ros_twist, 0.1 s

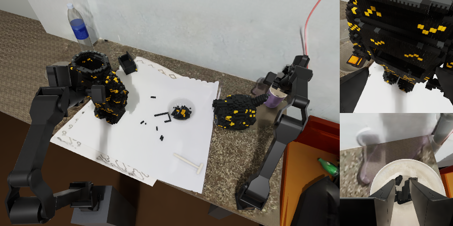R 525 -580 105, 45 -20 -87, -52 -85 -8, 18. L 355 316 290, 77 1 -64, 1 -100 -1, 86. Camera -133 -1 861, 56 -1 -83, -1 -100 1

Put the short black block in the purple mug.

right_twist: {linear: {x: -0.009, y: 0.004, z: 0.062}, angular: {x: -0.03, y: -0.06, z: -0.04}}
right_gripper: {position: 0.018}
left_twist: {linear: {x: 0.000, y: 0.000, z: 0.000}, angular: {x: 0.00, y: 0.00, z: 0.00}}
left_gripper: {position: 0.086}
